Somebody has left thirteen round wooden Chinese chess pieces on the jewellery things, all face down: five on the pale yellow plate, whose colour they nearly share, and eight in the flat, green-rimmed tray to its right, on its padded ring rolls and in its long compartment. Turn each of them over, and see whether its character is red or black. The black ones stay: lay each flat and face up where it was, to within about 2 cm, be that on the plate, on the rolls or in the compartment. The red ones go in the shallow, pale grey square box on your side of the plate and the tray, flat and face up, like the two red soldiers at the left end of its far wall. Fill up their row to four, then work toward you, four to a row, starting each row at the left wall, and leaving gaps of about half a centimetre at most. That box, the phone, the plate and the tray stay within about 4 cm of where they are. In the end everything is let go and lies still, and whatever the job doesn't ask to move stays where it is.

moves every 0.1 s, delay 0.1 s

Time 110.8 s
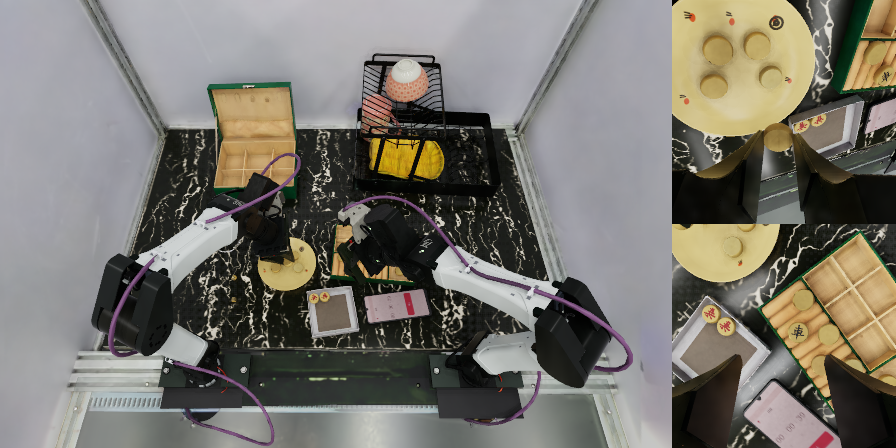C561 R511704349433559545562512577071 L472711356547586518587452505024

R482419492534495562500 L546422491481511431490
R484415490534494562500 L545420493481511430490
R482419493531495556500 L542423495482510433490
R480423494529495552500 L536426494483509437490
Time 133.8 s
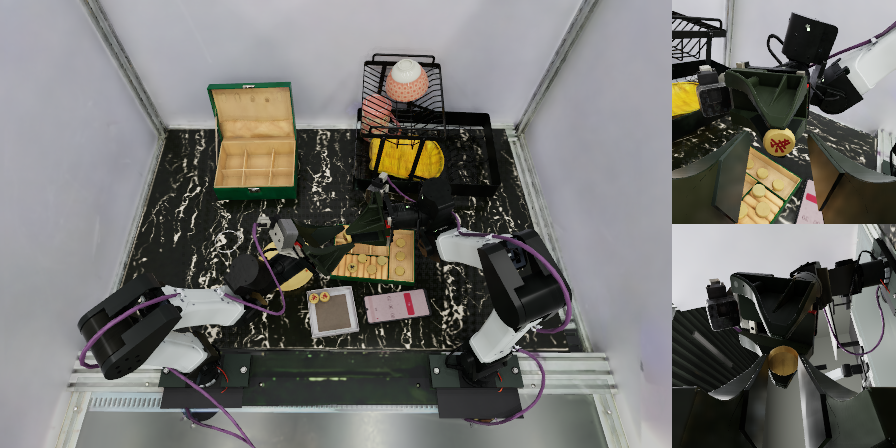C561 R505678349401498488501597478025 L505672348581465547542477412048

hold
L500501500500500500468
L500501500500500500468
L500501500500500500477
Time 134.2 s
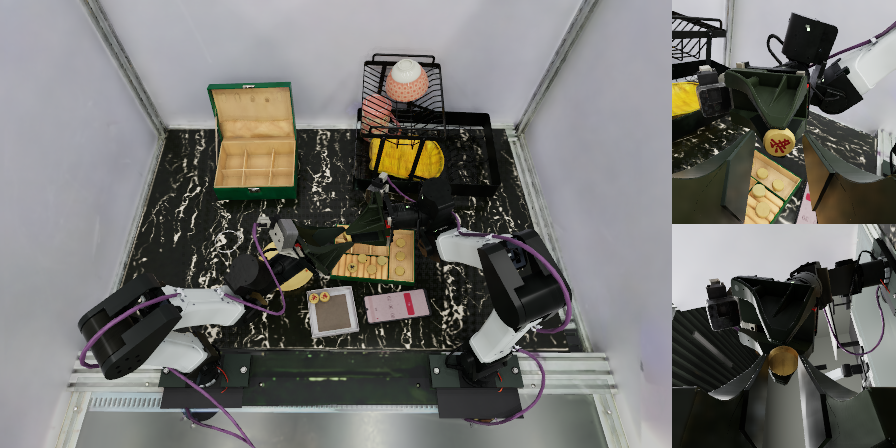C561 R505678349401498488500597477025 L505672348581465547541477412024

L500501500500500500492
L500501500500500500492
L500501500500500500492
R500499500500500500521
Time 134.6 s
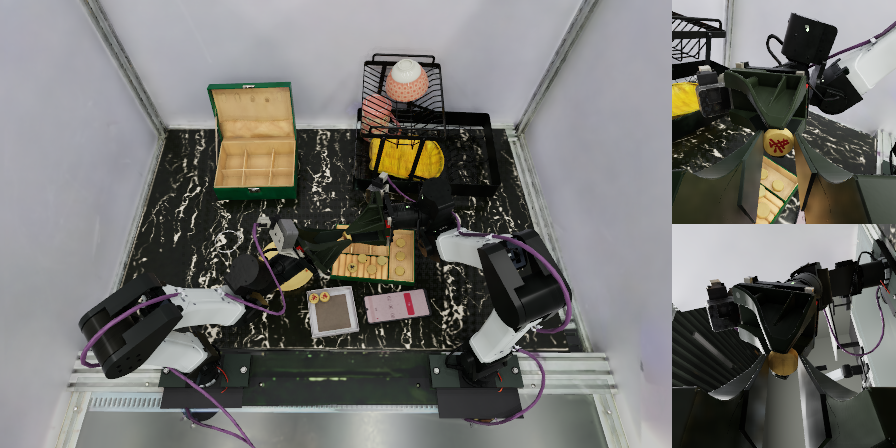C561 R505678349401498489500597478025 L505672348581465547541477412024

R500500500500500500521
R500500499500500500517
hold
hold
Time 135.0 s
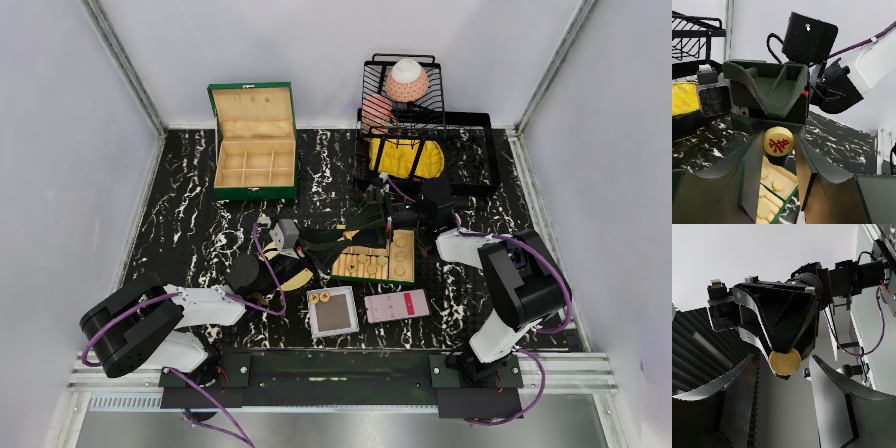C561 R505678349401498488500597478044 L505672348581465547542477412024

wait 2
R508500503 L497499498
R515501507 L495499497
R525503512500501499500 L491500495500500502490
R534504517500501498500 L488501493
R529511514502503490500 L488512490500500512490
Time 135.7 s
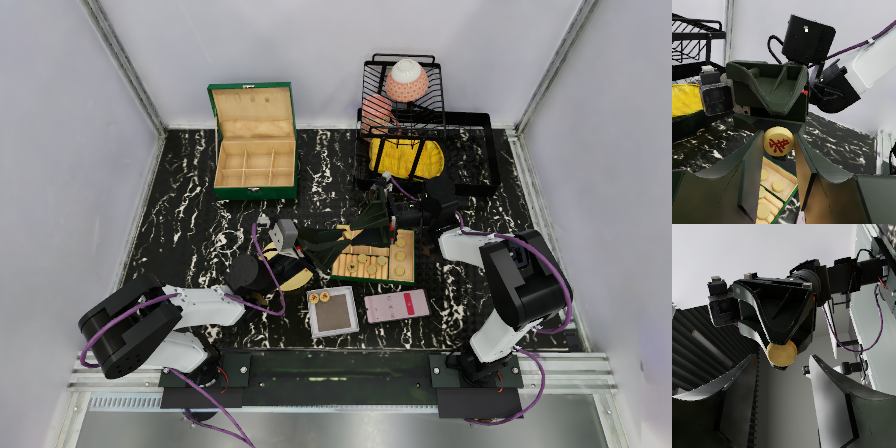C561 R510679351401498489501597478044 L504670347581463547541478412024

R521515509503504482500 L492526489499501523490
R513521502505507468490 L496547487499501540490
R511533496507510454490 L499563484498502554490
R514549495507516438493 L502577482498503565490
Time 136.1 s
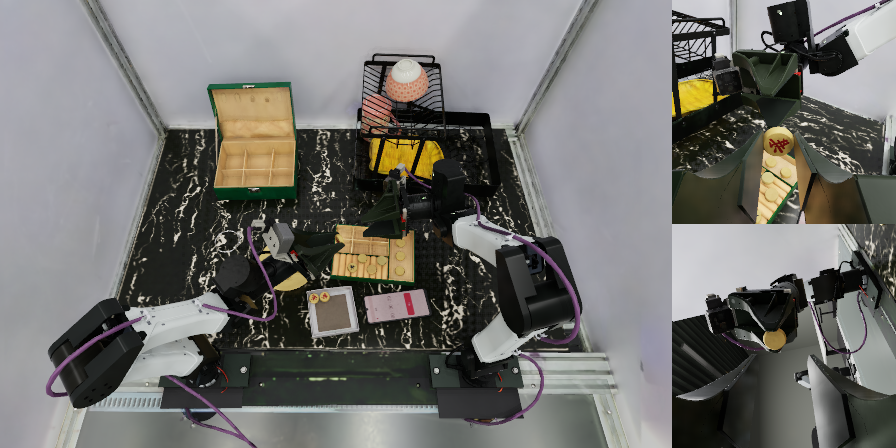C561 R514680356401509494510598482035 L502672344586479547546490412024

R518561492507519425500 L500586481497503572490
R522568487508519414500 L493596481497501578490
R528570484508519410500 L485599481498500581490
R536568488508520412500 L477595482500499579490
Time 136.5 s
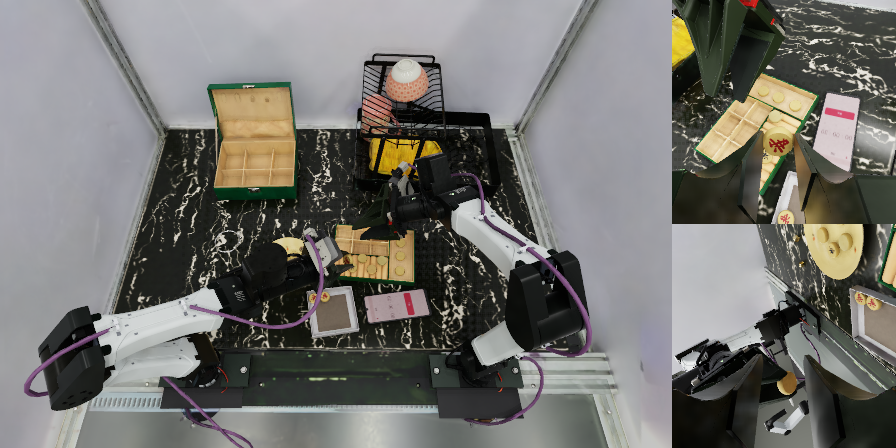C561 R511691354421561511559579484035 L511688337585531542539516409024

R542565498509523416500 L469587485502499575490
R542555506510523427500 L465571490503498562490
R539547513510523438500 L466555495503498549490
R536540515509521455500 L469542501503498533490
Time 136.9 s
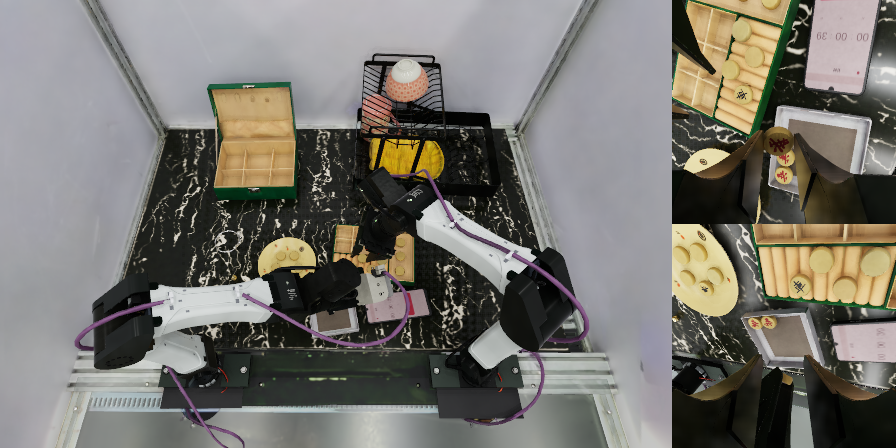C561 R515706349472594522593532482035 L510711332556572541522535409024

R530532516508517468500 L475533504502498520490
R522526515507513481500 L483523505502499511490
R514523512506509488500 L487518504501499506490
R510519509504506493500 L488515503501499505490
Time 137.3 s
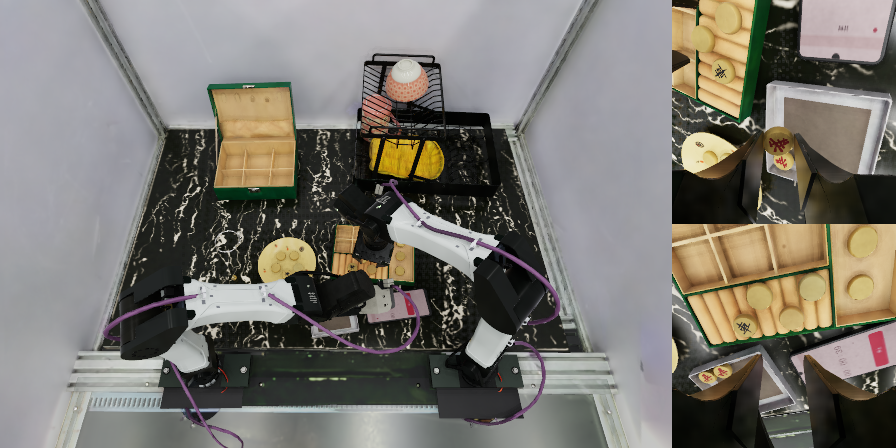C561 R522716352504596529596504472035 L506720333541580543515540410024

R508517506503505494500 L488512502500499505490
R507513506502504495500 L489509501500499504490
R506511506502504495500 L489508501500499504490
R506511505502504495500 L489508501500499504490
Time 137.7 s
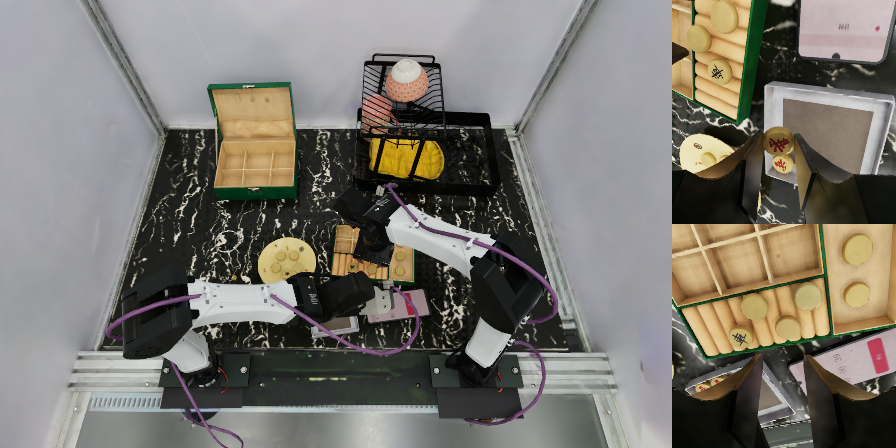C561 R522717352506595530596504471035 L506721333541580543515540410024

R507511504501504495500 L489508501500499504490
R506509503501503496500 L490508500500499504490
R505505502501502497500 L492505501500499503490
R502501502 L495503501
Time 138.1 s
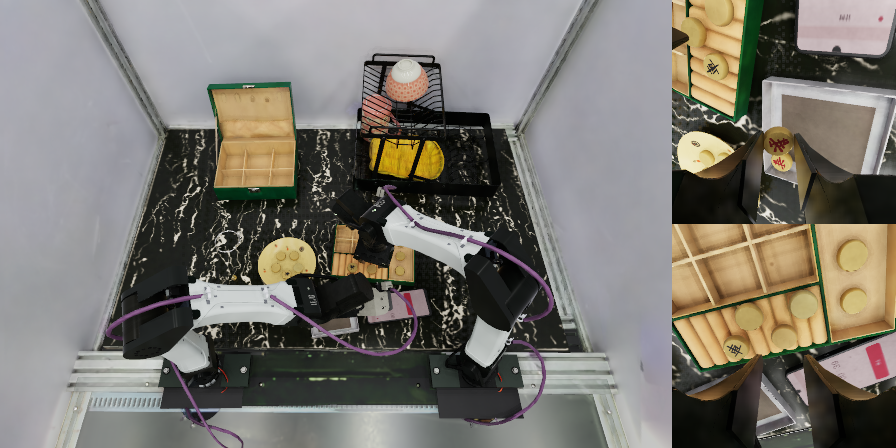C561 R524720353510595530595500468035 L504723333539581543515541410024

L496502501
L497502500
L497502500
L497501500
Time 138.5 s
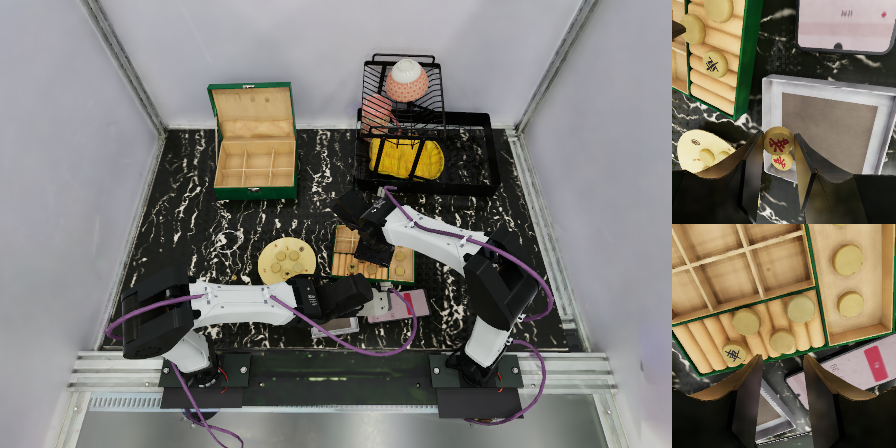C561 R524720354511594531595500467035 L504723333538581544514541410024

L498501500
hold
hold
hold
hold
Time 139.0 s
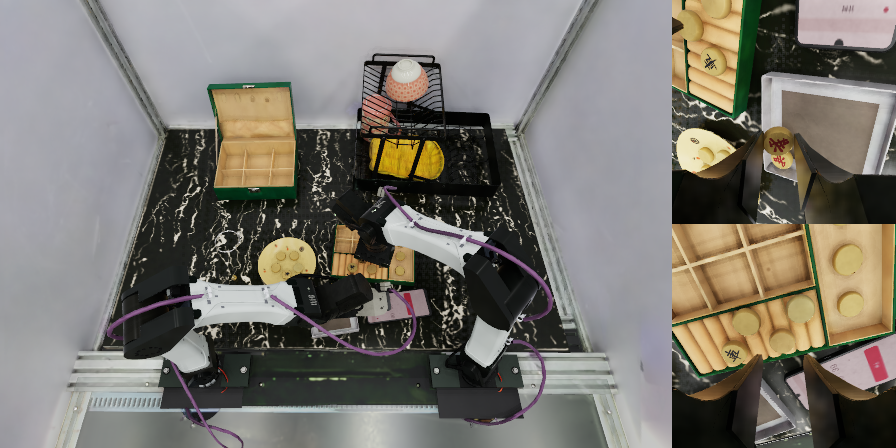C561 R524720353511594531595500467035 L503723333537582544514541410024

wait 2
R500503500 L501503502
R500507500 L502506504
R500514500 L502511505
R501521500 L504515506
R501522499 L505514505
R500518501 L508512505500502497490
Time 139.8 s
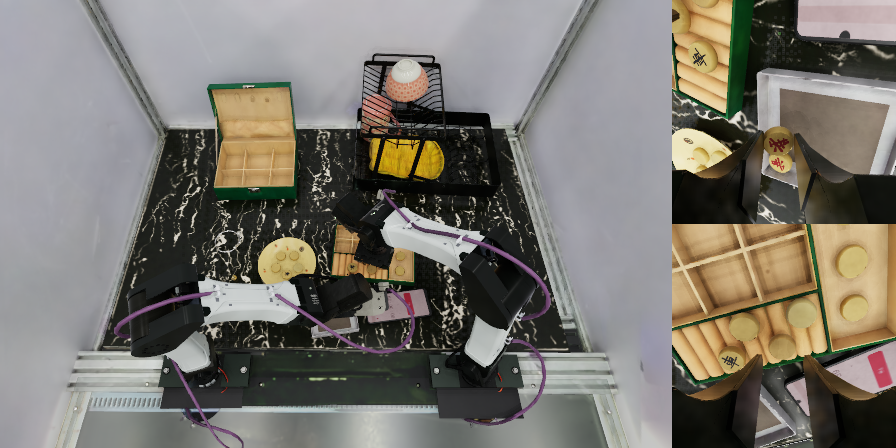C561 R524725353512594531595499467035 L501729334534584543514541410024

R499512502 L509506504500502496490
R498508502 L511503503500502495490
R499506501 L510501501500502495490
R500504500 L508501499500502496490
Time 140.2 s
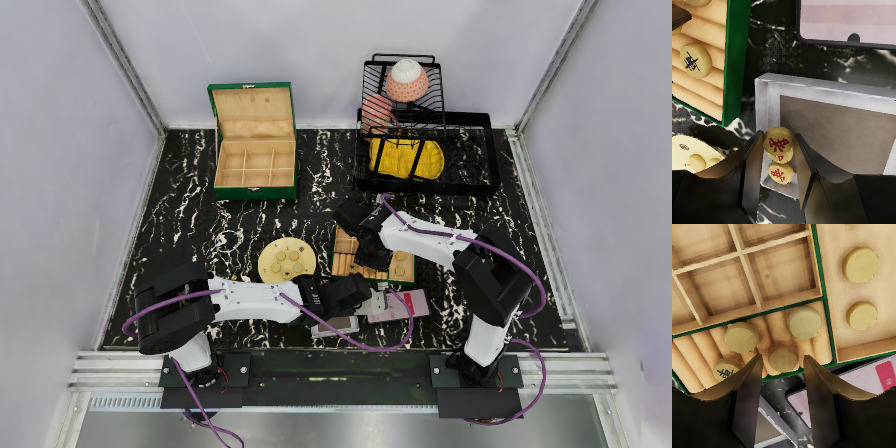C561 R524727354511594531595500467035 L502730336534583544514542410024

R501503499 L508500499499502496490
R502503499 L508499498499502497490
R502503498 L508499498499502497490
R502502498 L508499498499502497490
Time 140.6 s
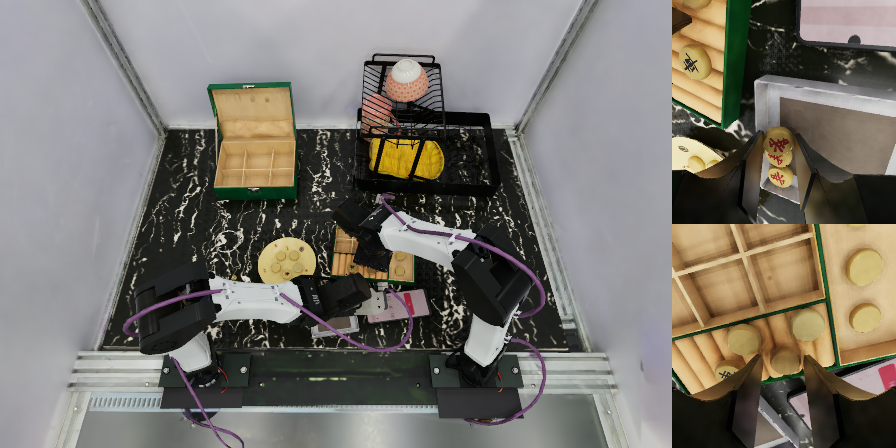C561 R524728354511594532595500467035 L502731336535583544514542410024

L507499499499502497490
L506499499500501497490
L504499499
hold
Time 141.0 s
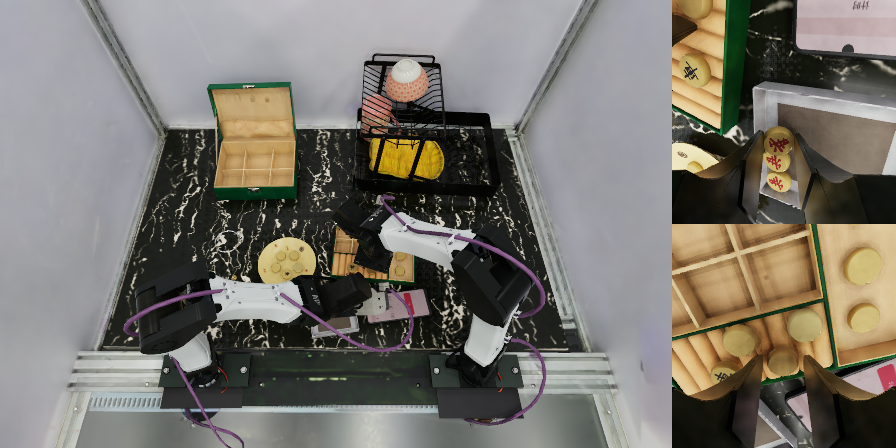C561 R524728354511594531595500467035 L504731336538582543514541410024

hold
hold
hold
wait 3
R500499500500500501481 L500499500500500500514
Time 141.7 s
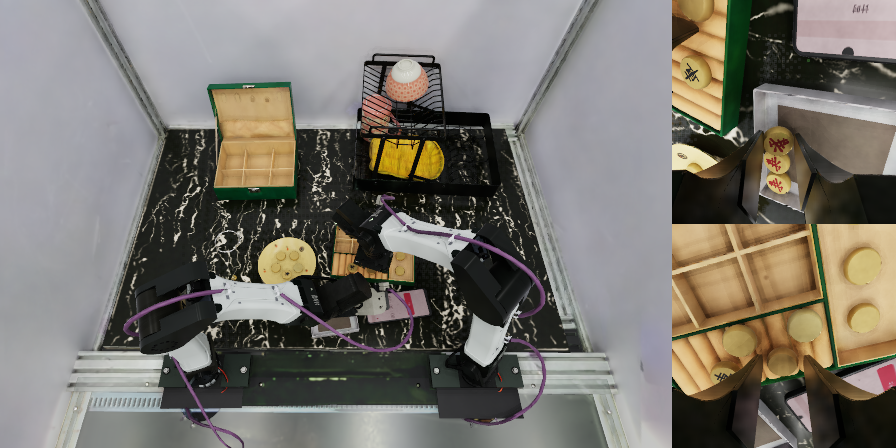C561 R524728353511594531595500467035 L504731336538582543514541410024

R500499500500500501481 L500499500500500500511
R500499500500500501486 L500499500500500500509
R499499500500500501492
R499499500500500501492
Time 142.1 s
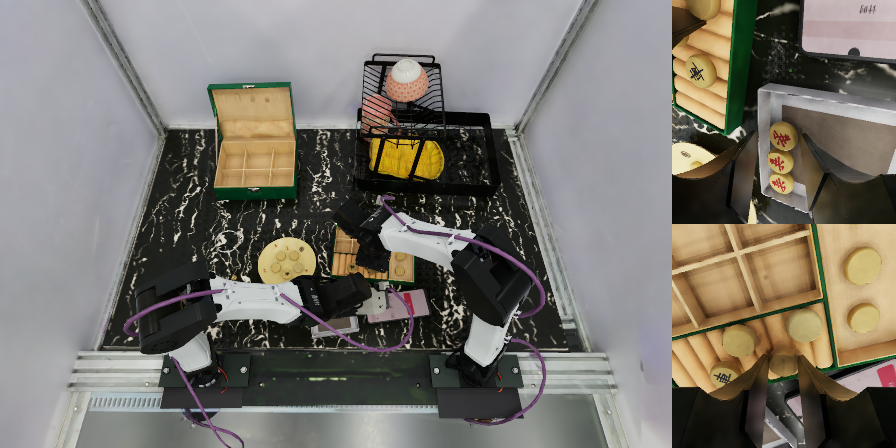C561 R524728353511594531595500468025 L504730336537581545515543411035

R499499500500500501492
R499491500 L499500500
R499483500 L499500502
R499471500 L499500504
R499459501 L499500506
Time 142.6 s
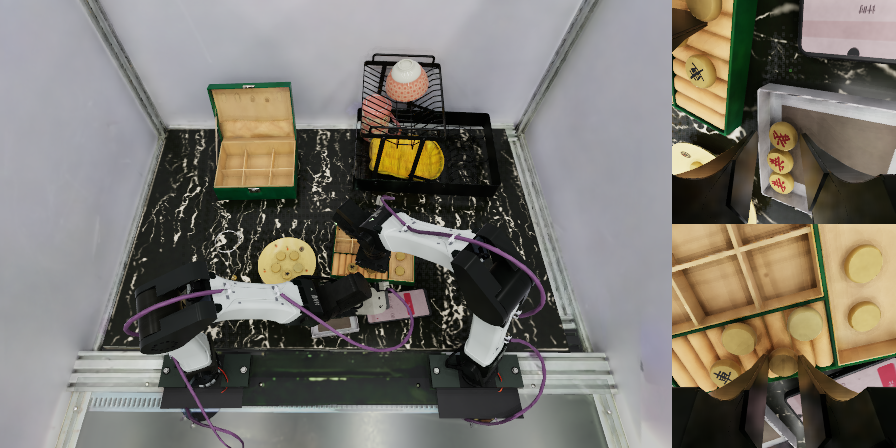C561 R524728352511595530595499468025 L504730336537581545514542411035

R496456503501499505490 L499500507
R496459503500498509490 L498500509
R495463500497494520490 L498500508
R493463500495492530490 L498500508
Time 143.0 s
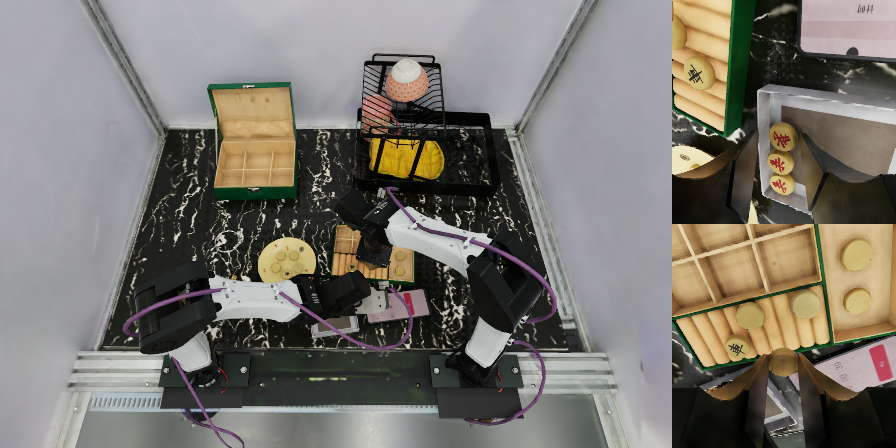C561 R523718353503595530595506469025 L504731337539582542513540410035

R488456500494488544490 L498500507
R482453497493484554490 L498500507
R475449496492480561490 L498492506
R469446496493477565490 L498484505
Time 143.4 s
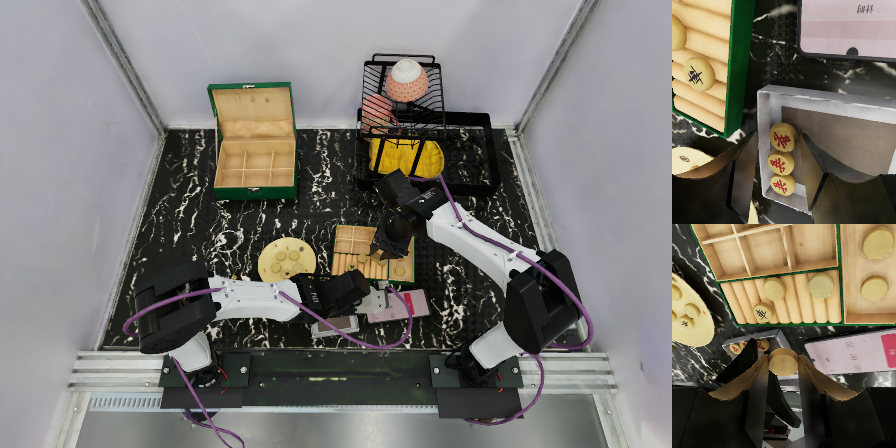C561 R524708353467592524588539471025 L504731337539582542513540409035

R466442494494475568490 L499472502
R466437492495475570490 L500460499
R469434492496476569490 L502455501502499494500
R473435493496477567490 L503456502502499489500
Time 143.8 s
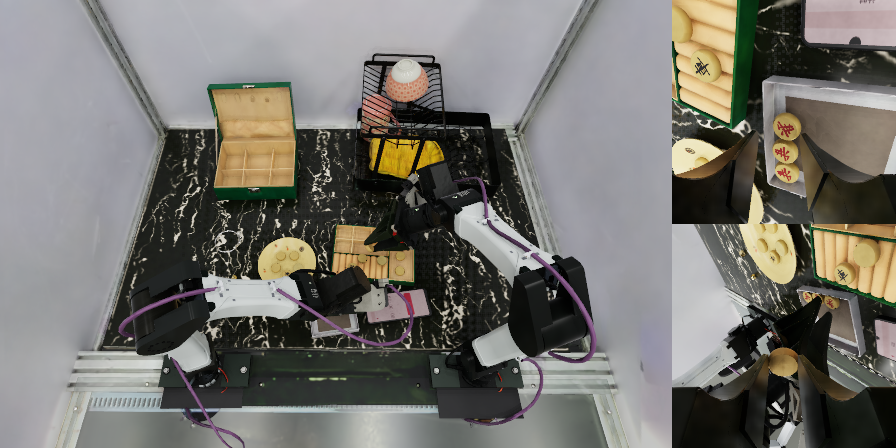C561 R517694353414551507549584477025 L503725337538583542513540409035

R475443491497480556490 L500457503501498477500
R477447490499482546490 L497455505499497467500
R477453489502486534490 L495448508498496453537
R476460486502488526490 L502436510499496441537
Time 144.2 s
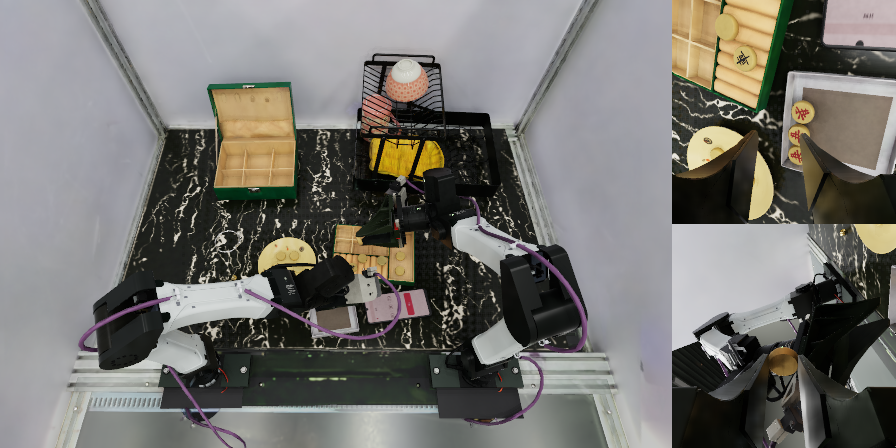C561 R511685354401514498514596475025 L499714337555572542524534409045

R478469482502489519490 L510426511500497433527
R481475482502491514490 L515420510500499430500
R489480488503494509490 L516416509501500428500
R496485496503497506490 L513412508501501427500
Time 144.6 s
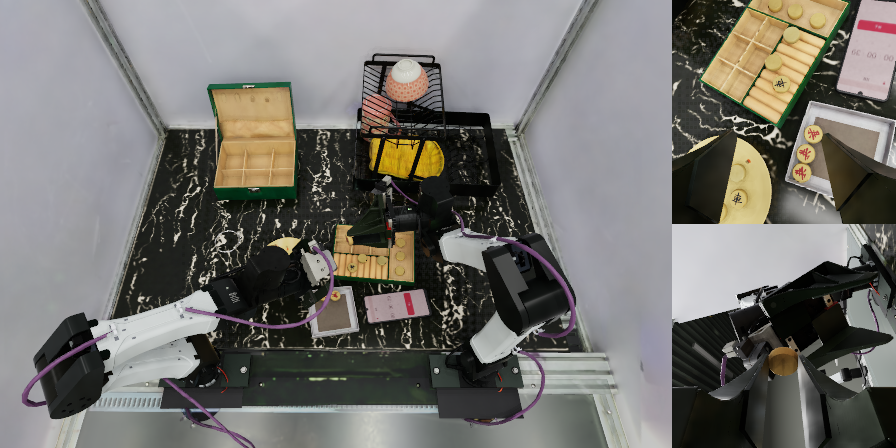C561 R506680349400500490502597476025 L496698342582531547546511412071

R499491500502498503490 L514413507502502432500
R499496500 L515412508504502437500
L520423509505502449500
L521436510506501459500
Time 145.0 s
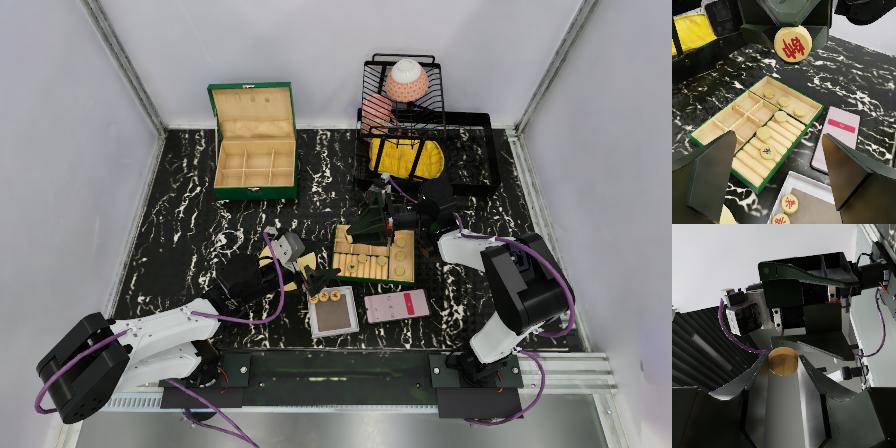C561 R506678349401498490500598478025 L500685345587490548547484413071

R498500501 L519448509506500471500
R498501502 L517454508507499478500
R498499501 L512455505508499483500
R499498501 L506462504507498487500
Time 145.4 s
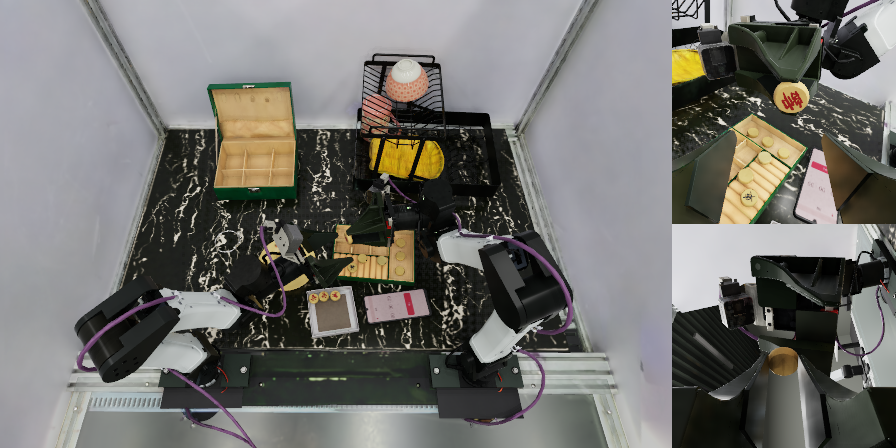C561 R506679349401498489501597477025 L505679348584474547542478412071

R499497500 L502472502504498490500
R499497501 L501477502503498492500
R499497501 L502479501503499493500
R499497501 L502480501503499493500
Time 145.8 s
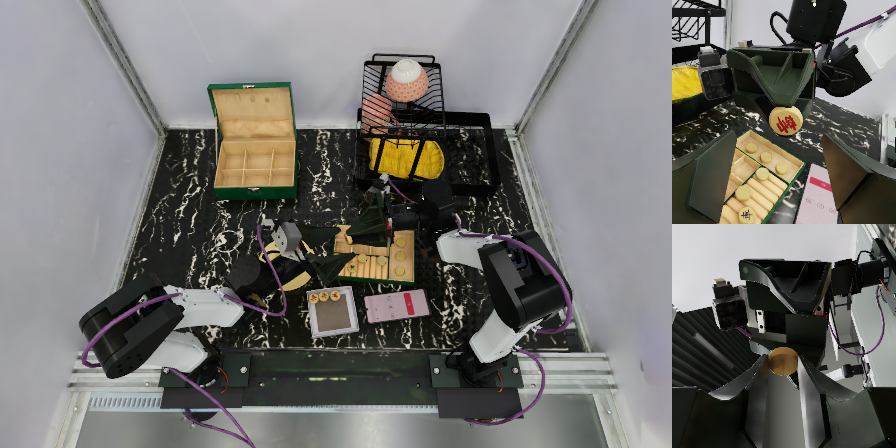C561 R506678349401498489501597477025 L505677348583471547542478412071

R499497501 L502482501502499494476
R499498501 L501489501501499496476
L500496501500499498483
hold
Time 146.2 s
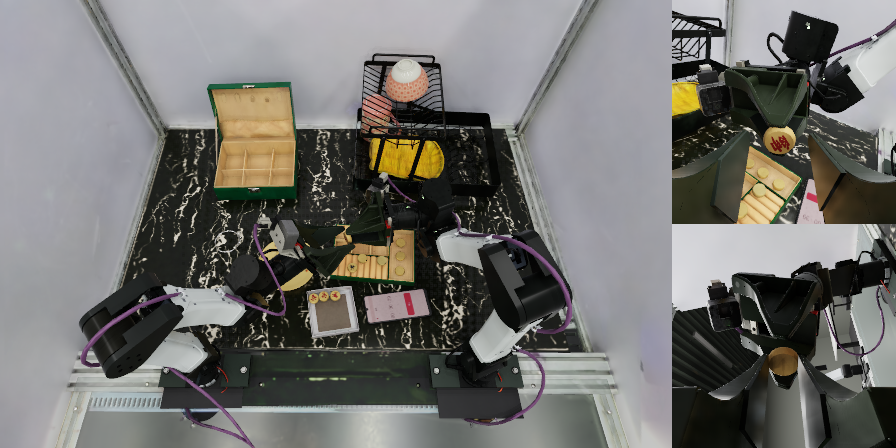C561 R505678349401498488500597478025 L505672348581465547542478412048

hold
L501503500
L501504500
L501504500
L501503500
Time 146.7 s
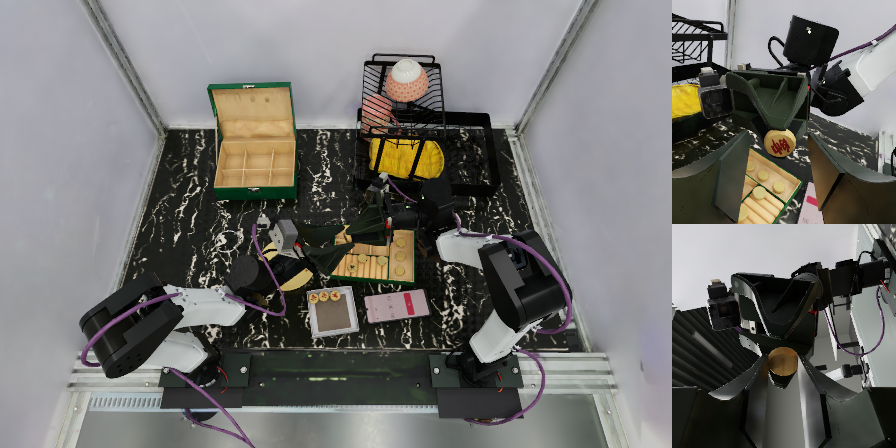C561 R505678349401498488500597478025 L505672348580465548542478412048

hold
hold
hold
L500501500500501501468
L500501499500501501468
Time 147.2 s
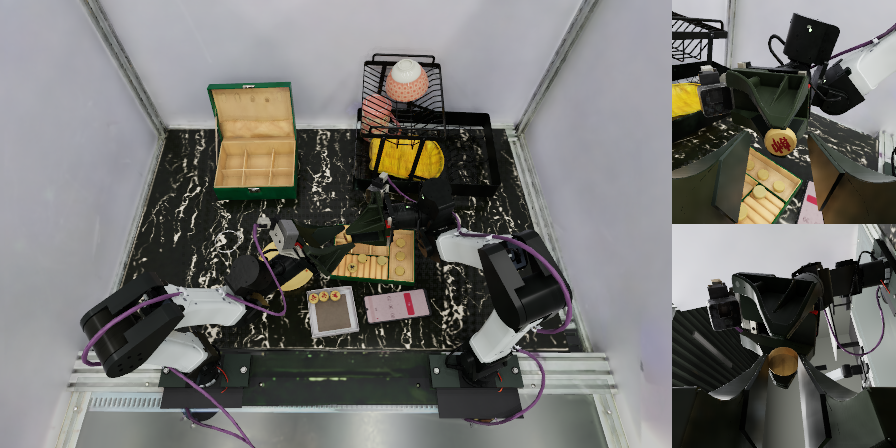C561 R505678349401498488500597478025 L505672348580465548542477412039

L500501499500501501477
L500501500500500501492
L499502500500500501492
L499501500500500501492
R501500500500500500521 L500502500
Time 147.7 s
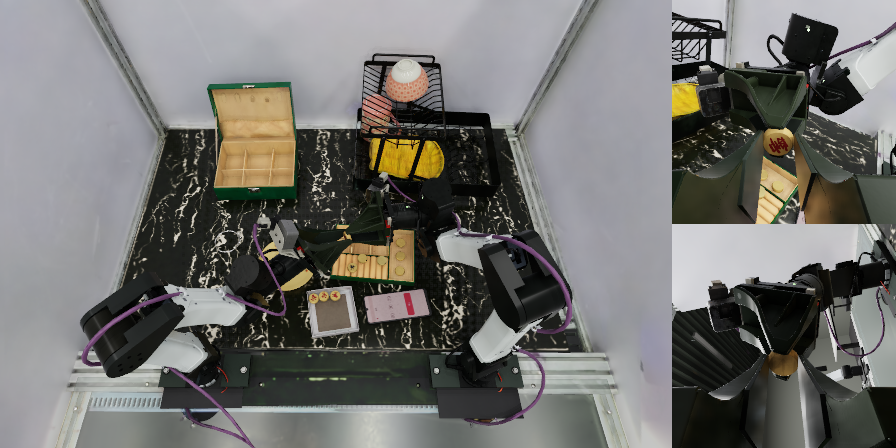C561 R505678349401498489500597478025 L505672348581465547542477412024

R501500500500500500521
R501500499500500500517
hold
hold
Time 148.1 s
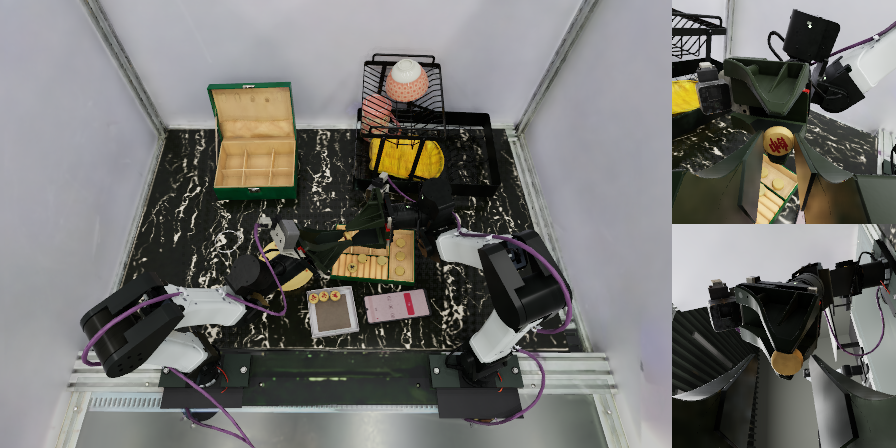C561 R505678349401498489500597478044 L505673348581466548542477412024

L499498500
L499498500
R507501503 L497498499
R515501507 L495497497
R525503512500500499500 L491498495501500501490
R533505517500501498500 L488501493
R526511515501503490500 L491514492500500512490
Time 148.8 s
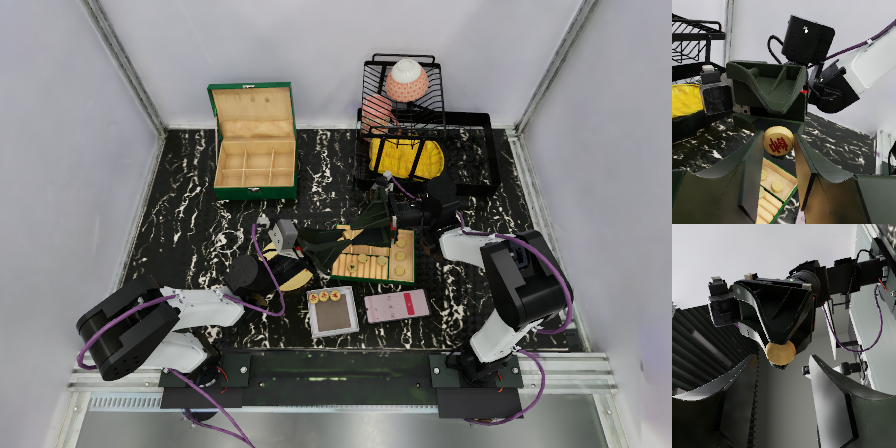C561 R511678351401498489500598479044 L504670347581464546541478411024

R517517511501504482500 L495527492499500522490
R508527505502507467507 L501545491499500539490
R506538499503511453507 L506559489500501552490
R507551500505517438506 L511571487500502563490
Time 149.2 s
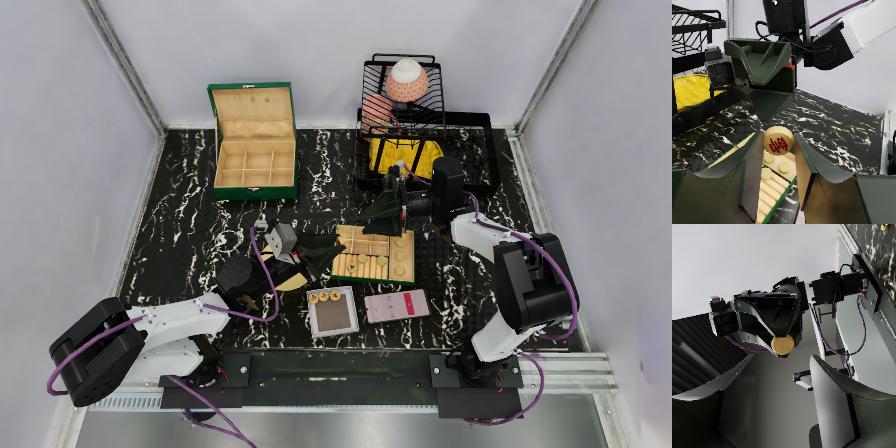C561 R513679358400508494509598483050 L504673344587481546545490411024

R509563498506520424500 L509583485499502570490
R512571494506521413489 L502593486499500575490
R519575491506521407488 L494597487500498578490
R529574493506521409491 L488592489502498576490
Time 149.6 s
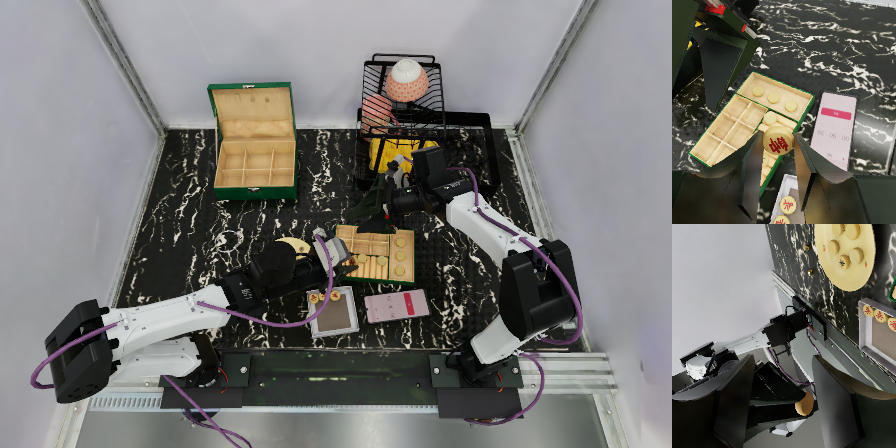C561 R508690361419557512556582485040 L514690337585533540537516409024

R538571500507524412500 L482582490503498573490
R539565507507524422500 L478567494504498560490
R539557510506524432500 L476554498505498548490
R540548510506521450500 L475544503505497532490
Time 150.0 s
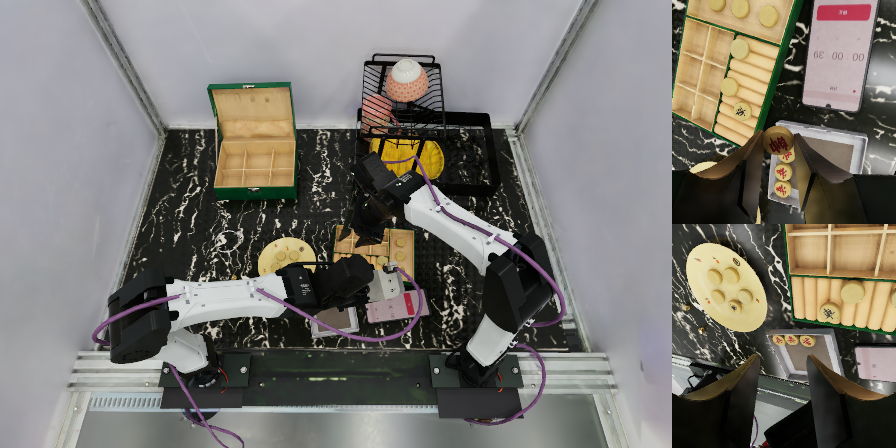C561 R508705359469592524592535482040 L516710333556573539521533408024

R537537510506517464500 L480536506504498520490
R531528507506512478500 L487525507504498511490
R523525505504509486500 L492520506503499506490
R517521501503506490500 L493515505503499504490
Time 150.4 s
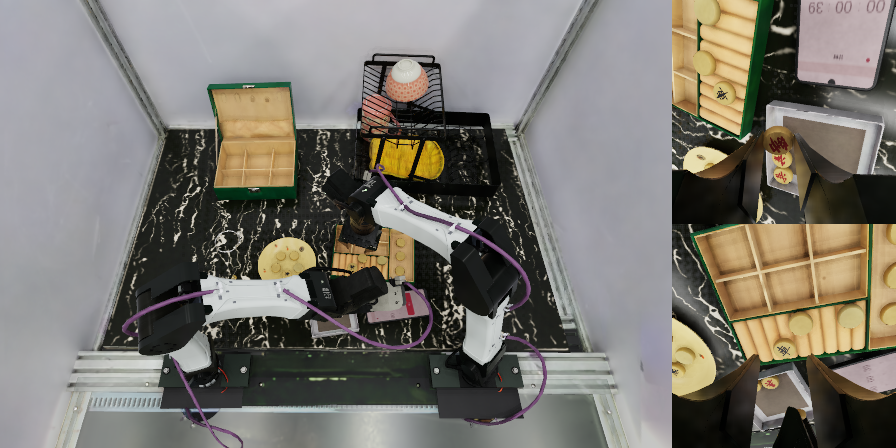C561 R515715362503595530596506471040 L512720334540582541515539409024

R514519499501505492500 L493514505502499503490
R512516499501504493500 L494511504502499503490
R511513498500504494500 L494510504502499503490
R512513498500504494500 L494510503502499504490
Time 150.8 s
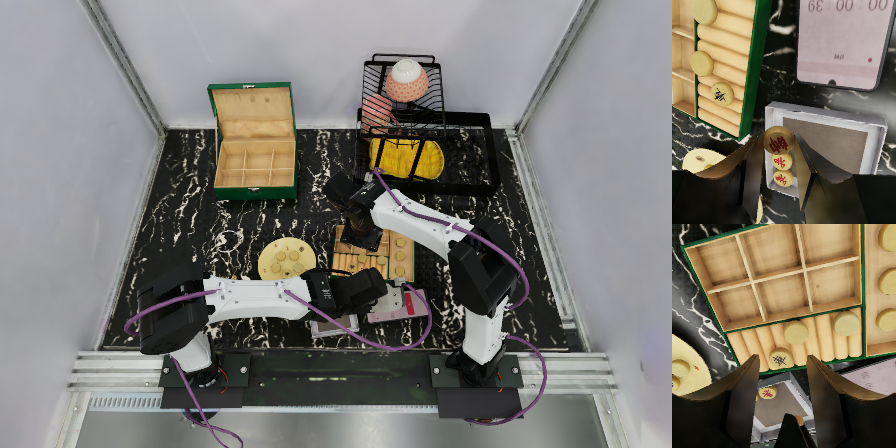C561 R515717362504595531595506470040 L512721334541581541514539409024

R512513497500504494500 L494510503502499504490
R512513497500503494500 L494510502501499504490
R511511497500503494500 L495507501
R507507499500502496500 L498502501
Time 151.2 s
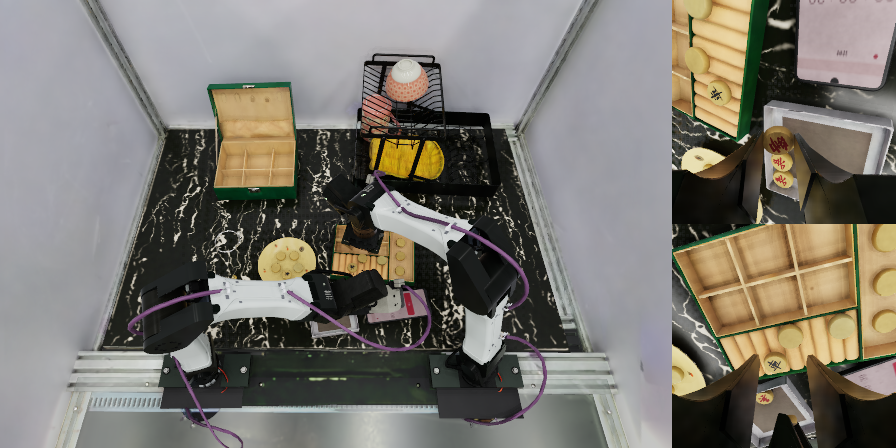C561 R517719361508595531595503468040 L511723334538582542514540409024

R503502500
hold
hold
hold
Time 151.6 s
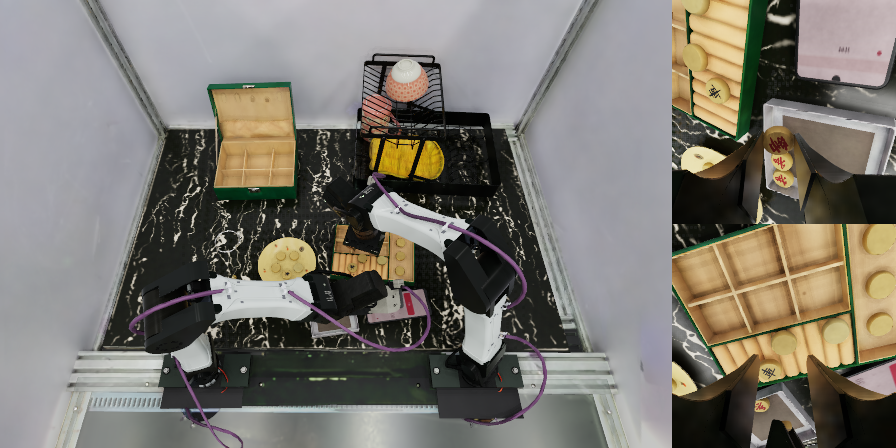C561 R518720362511594531594501467040 L510724334537582543514541410024

hold
hold
R500500498
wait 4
R501503499 L501502501
R501507499 L501505502
R501514499 L501511503
R499519500 L501516505
R497519502 L500518505
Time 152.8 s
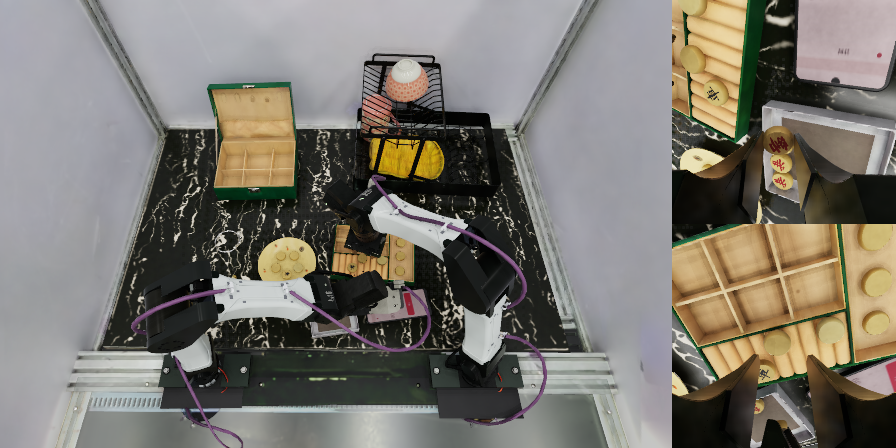C561 R520723360512595529594498467040 L511725335537582543513541410024

R494517504 L497518505
R493512506502500503500 L497515504
R493508506502500503500 L498511503
R494506505502500503500 L499508502
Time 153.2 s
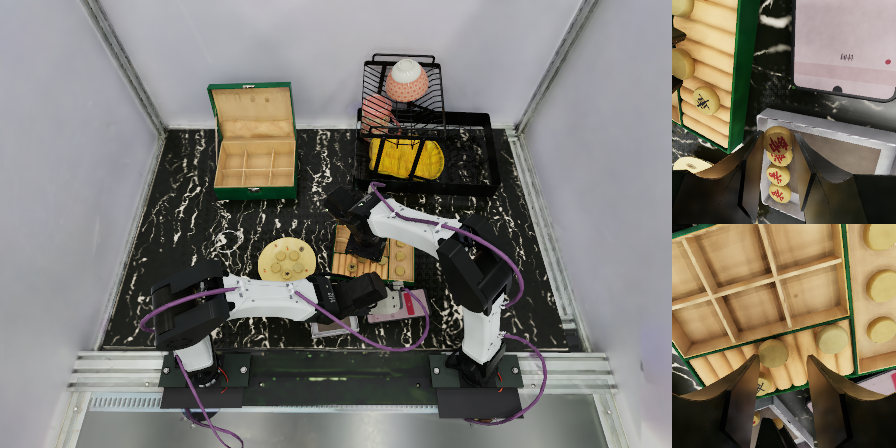C561 R519727360512595529594498467040 L511729336537582543513541410024

R495505504 L498506501
R496503504 L497506501
R495502504 L497506501
R496502504 L497506500
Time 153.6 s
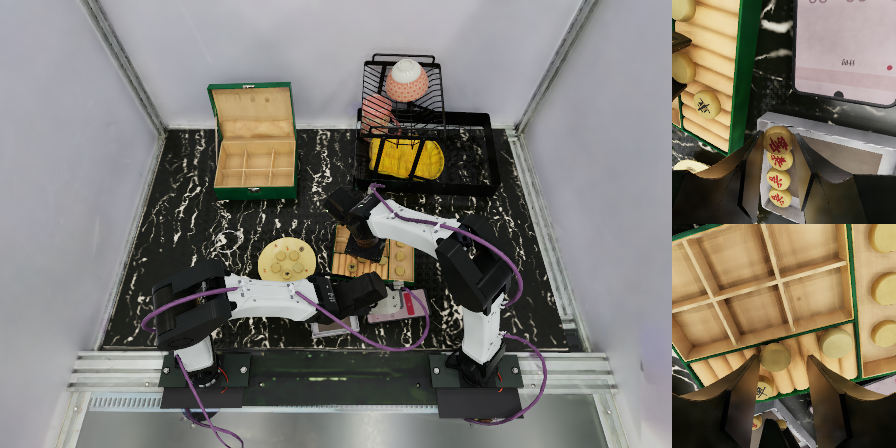C561 R519728360512595530594498467040 L511729336538582544514542410024

R496502504 L497505500
R496501503 L498503499
R497501502
hold
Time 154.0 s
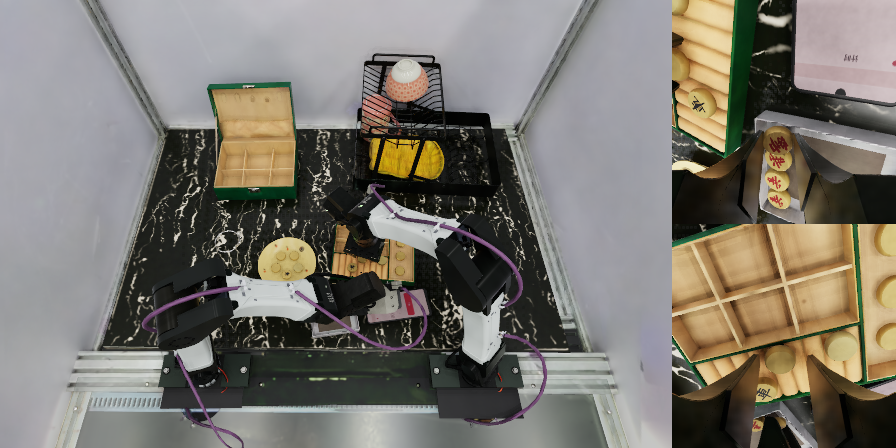C561 R518728361511594531594500467040 L510731336537582543514541410024

hold
hold
hold
hold
R500500499499500500476 L500500500501500500514
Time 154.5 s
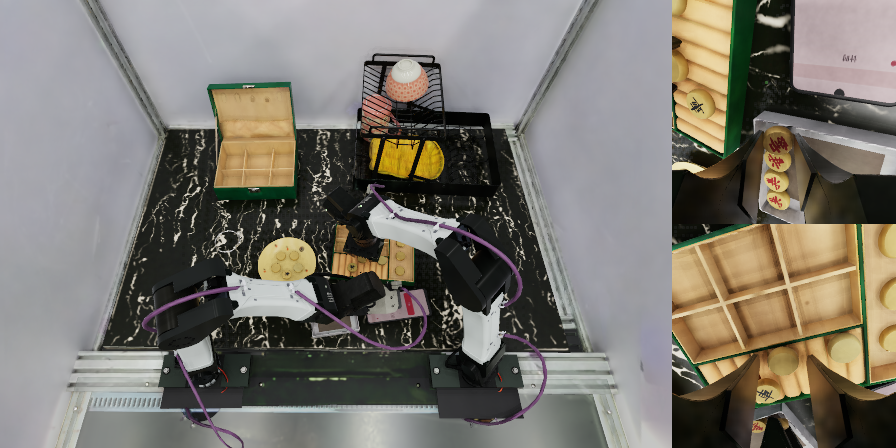C561 R518728361510594531594501467040 L510731336537582543513541410024

R500500499499500500476 L500500500501500499511
R501500499500500500483 L500500500501500500509
R501500500500500500492
R501500500500500500492 L500501498
